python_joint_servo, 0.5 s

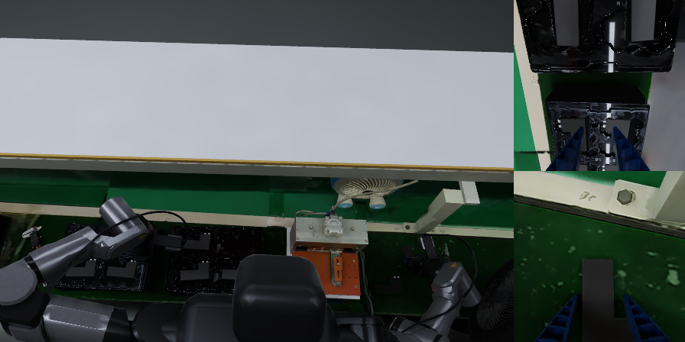R joints -6 -45 -27 -52 112 -61 24, 310 -568 12, 46 11 -88, 24 -97 0, 47. L joints -71 105 -78 -131 -88 -66 -46, 248 341 228, 0 0 -100, -100 -2 0, 29. Camera 8 10 1363, 42 1 -91, 5 -100 1
right.servo_j([-0.102, -0.787, -0.476, -0.907, 1.960, -1.070, 0.415])
right.gripper.move(0.047)
left.servo_j([-1.236, 1.826, -1.360, -2.286, -1.529, -1.144, -0.798])
left.gripper.move(0.029)

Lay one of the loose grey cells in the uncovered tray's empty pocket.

right.servo_j([-0.097, -0.786, -0.476, -0.916, 1.963, -1.071, 0.419])
right.gripper.move(0.028)
